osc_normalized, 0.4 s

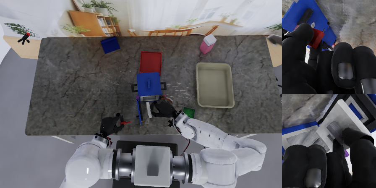R 310 -8 96, -18 94 -29, -98 -19 1, 8, tips -1 -135 206, 3 -143 192, -25 -123 111, 3 -113 108, 6 -116 93. L 230 146 114, 20 -92 -35, 98 21 1, 7, tips 26 146 191, 31 156 179, -4 137 98, 19 125 96, 23 129 78. Camera -14 32 1277, 34 2 -94, 4 -100 0

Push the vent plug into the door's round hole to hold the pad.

[-0.017, 0.059, -0.066, 0.100, 0.008, 0.015, 1.00, 0.000, 0.000, 0.000, 0.000, 0.000, 0.000, 0.000, 0.000, 0.000, 0.000, 0.000, 0.000, 0.000, 0.000, 0.000, 0.000, 0.000, 0.000, 0.000, 0.000, 0.000, 1.00, 0.000, 0.000, 0.000, 0.000, 0.000, 0.000, 0.000, 0.000, 0.000, 0.000, 0.000, 0.000, 0.000, 0.000, 0.000]
